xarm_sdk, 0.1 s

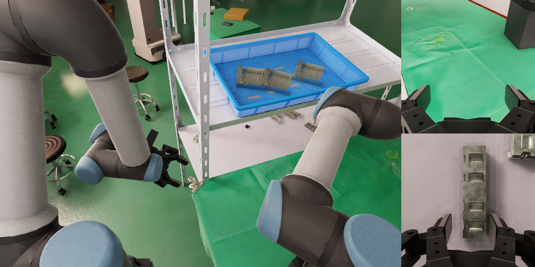R 821 -616 -85, 22 13 -97, 48 -88 -1, 44. L 333 112 176, -18 -87 -47, -98 21 0, 85. Camera -161 44 798, 74 1 -67, -1 -100 -2
right.set_servo_cartesian([820.6, -615.9, -85.4, -179.4, -14.8, 28.3])
right.set_gripper_position(440)
left.set_servo_cartesian([333.2, 111.5, 175.5, -179.8, -62.1, -102.1])
left.set_gripper_position(846)

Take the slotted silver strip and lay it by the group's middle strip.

right.set_servo_cartesian([831.0, -619.9, -67.2, -179.7, -32.5, 29.9])
right.set_gripper_position(592)
left.set_servo_cartesian([333.4, 111.4, 175.7, -179.6, -62.1, -102.3])
